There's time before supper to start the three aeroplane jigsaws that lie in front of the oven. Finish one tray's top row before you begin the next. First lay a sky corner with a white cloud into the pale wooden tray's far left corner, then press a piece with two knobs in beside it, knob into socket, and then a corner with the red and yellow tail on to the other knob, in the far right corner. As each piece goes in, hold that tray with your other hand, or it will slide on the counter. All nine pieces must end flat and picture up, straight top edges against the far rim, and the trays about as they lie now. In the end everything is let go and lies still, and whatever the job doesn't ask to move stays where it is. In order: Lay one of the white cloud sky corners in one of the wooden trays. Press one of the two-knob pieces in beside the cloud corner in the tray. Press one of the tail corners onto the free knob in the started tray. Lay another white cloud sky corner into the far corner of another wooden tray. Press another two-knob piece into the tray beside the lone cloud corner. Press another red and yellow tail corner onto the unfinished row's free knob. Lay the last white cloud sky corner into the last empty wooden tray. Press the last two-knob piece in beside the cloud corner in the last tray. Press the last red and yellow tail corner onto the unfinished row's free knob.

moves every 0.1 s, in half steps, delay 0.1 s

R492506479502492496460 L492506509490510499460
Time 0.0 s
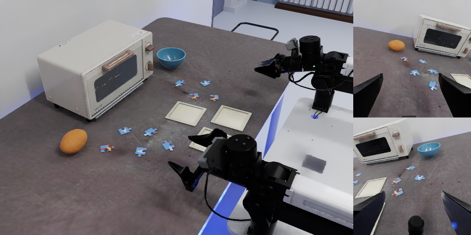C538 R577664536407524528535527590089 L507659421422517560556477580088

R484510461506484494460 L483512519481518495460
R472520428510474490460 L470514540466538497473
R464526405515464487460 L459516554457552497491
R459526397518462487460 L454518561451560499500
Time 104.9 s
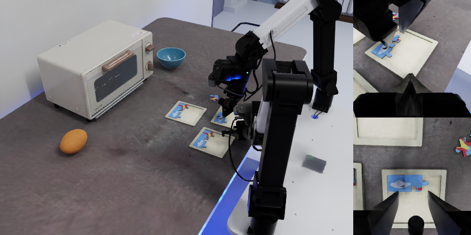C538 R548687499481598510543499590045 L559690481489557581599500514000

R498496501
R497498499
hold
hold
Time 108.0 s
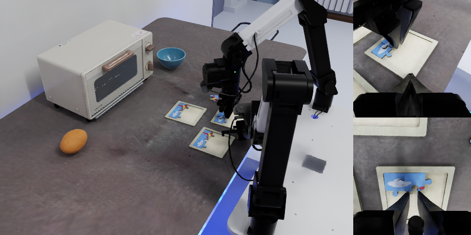C538 R550691497503600499544500590013 L559690481489558581599500513000

R490504506 L501514490495500499500
R490504506 L501514490495500499500
R490504506 L501514490493500500500
R491502505 L501514490493500500500
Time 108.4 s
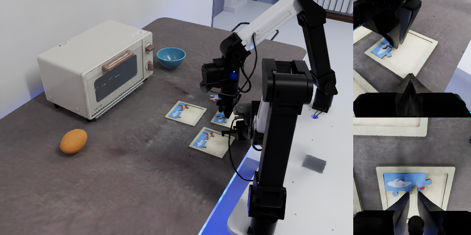C538 R550691497504600499544499590013 L559690481489558581599500513000

R496498505 L501514490493500500500
R498490504 L501508495497500499500
R499480503 L501504497
R494476506511502519533 L500500500502500499500
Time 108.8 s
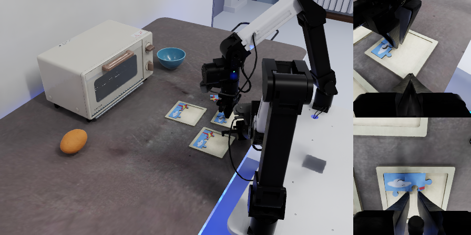C538 R550690497503600499544500590013 L559690481489558581599500513000

R491474508519502537533 L501496502503500501500
R489480504517500537520
R488486503513502530500
R493492504507502517500
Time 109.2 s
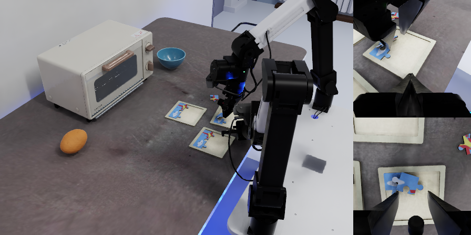C538 R548688498484598508543500590045 L559690481489557581599500513000

R496492505505502509500
R499492505
R501494506
R503494505
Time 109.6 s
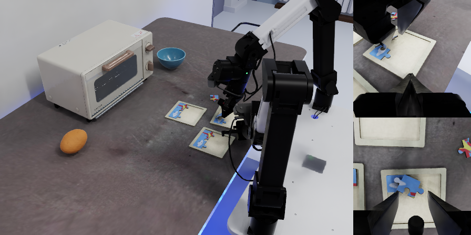C538 R547687498480598510543500590045 L559690481489557581599500514000

R505494504
R506496499
R506500499
R506500499
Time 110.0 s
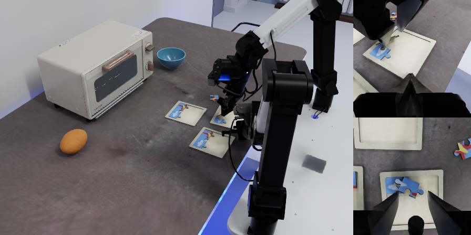C538 R547687499479597511544499590045 L559690481489557581599500514000

R503500498
hold
hold
hold
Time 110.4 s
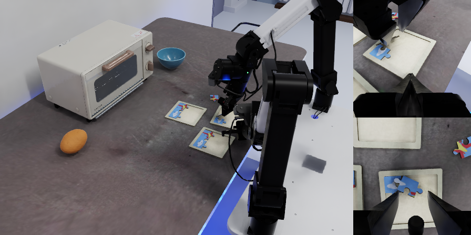C538 R548687499480597511544499590045 L559690481489557581599500514000

hold
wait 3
R501502497
R502504496
R504508495
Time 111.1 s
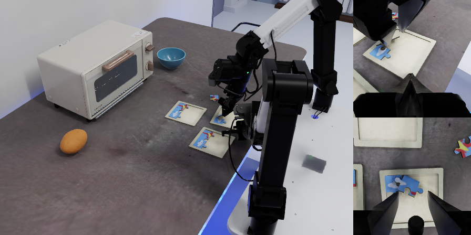C538 R548687498480597511543499590045 L559690481489557581599500514000

R504512495
R502510496
R502510496
R504508495
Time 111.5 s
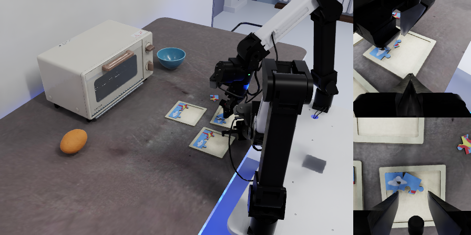C538 R549688497480597510543499590045 L559690481489557581599500514000

R506506494
R507500496
R508496498
R504486500
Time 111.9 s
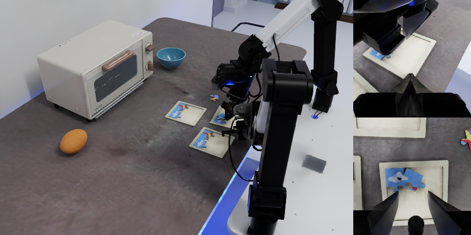C538 R550689496480598510543500590045 L559690481489557581599500514000

R503480501
R497484502504514502500
R488486500506524506500
R482492501508542509500
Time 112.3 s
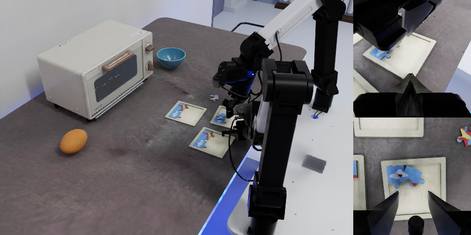C538 R550686495480597512549499587045 L559690481489557581599500514000

R479494503510556510500
R481494504510552510500
R485496506509544508500
R491498508507530505500
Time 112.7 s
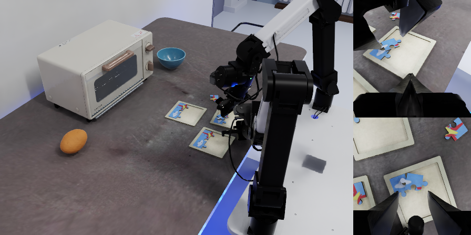C538 R547685495480595523573499569045 L559690481489557581599500514000

R495498507506520503500
R496498505504510502500
R496500505
R497500506
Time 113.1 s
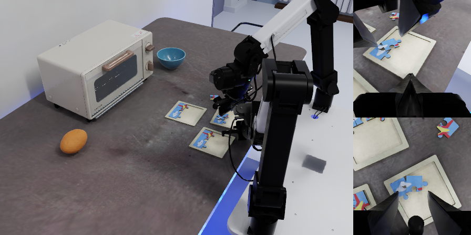C538 R547685495480595525578499563045 L559690481489557581599500514000

R497500506
R496500505
R498500504
hold
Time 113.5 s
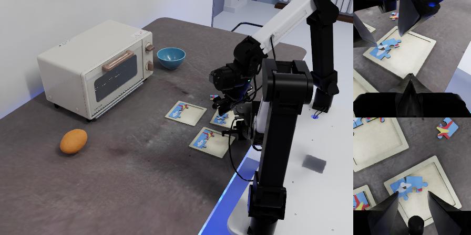C538 R546685495480594526578499562045 L559690481489557581599500514000

hold
hold
hold
R501514502492500509500
R502530503482500520500
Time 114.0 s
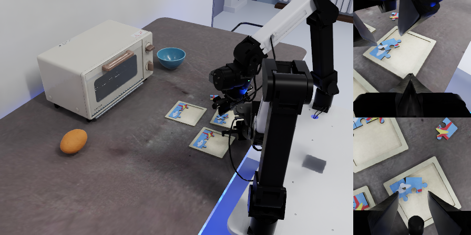C538 R547686496479594526579500562045 L559690481489557581599500514000

R499528498483500514500
R491518492489498509500
R495514491495496503500
R501514495
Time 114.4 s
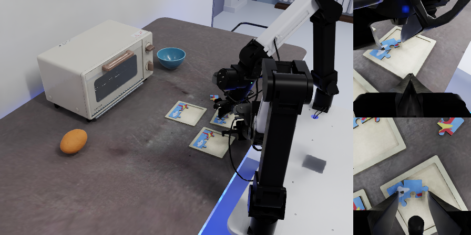C538 R546690497473594520579510561045 L559690481489557581599500514000

R503510494497496499496
R503508494
R501506495497498499476
R500504493496498500478
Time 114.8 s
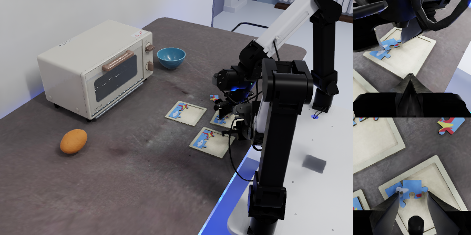C538 R547690497473594521579509561033 L559690481489557581599500514000

R502502492496498500488
R502498492496498500492
R501486495497498499492
R501476495497498499492
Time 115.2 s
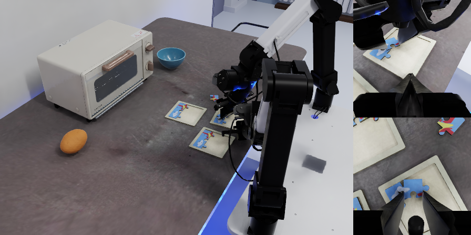C538 R547690496473594520579510561029 L559690481489557581599500514000

R502476499495484496490
R502482503494472494490
R503488510490452487490
R505492513487436482490
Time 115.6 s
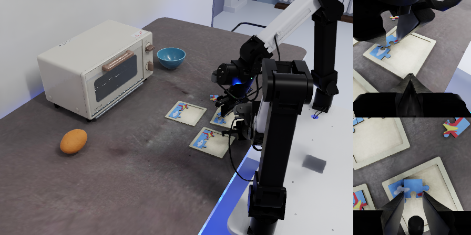C538 R547687497474596511569510572029 L559690481489557581599500514000

R507496512488438484490
R505492504489446488490
R502492499493462492490
R502494499495476496490
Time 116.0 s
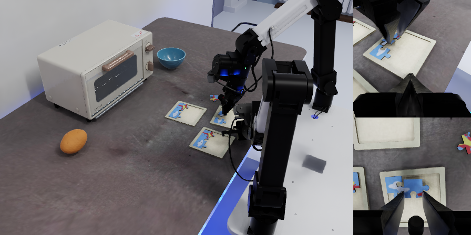C538 R547687499482598496544512589029 L559690481489557581599500514000

R502498499504488491490
R500498500511496487490
R503498501508498491490
R504498502504500495490
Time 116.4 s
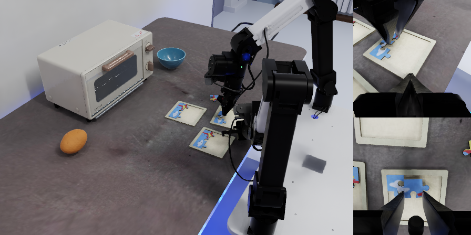C538 R548687498488599498539507592029 L559690481489557581599500514000

R500496504
R499496503
R499494503
R499494503
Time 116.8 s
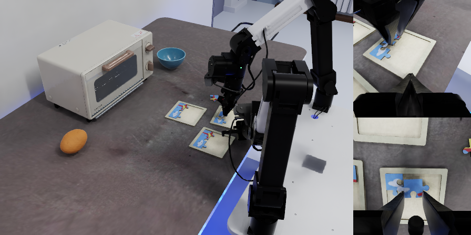C538 R548687498488599498539506592029 L559690481489557581599500514000

R498496501
hold
hold
hold
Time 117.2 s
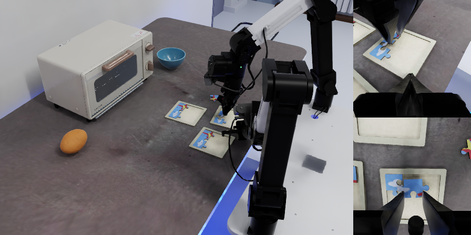C538 R548687499488599499540506592029 L559690481489557581599500514000

hold
R498506501502504499490
R497514502502508496490
R496516500504506495490
R497512499504504495490
R499506498
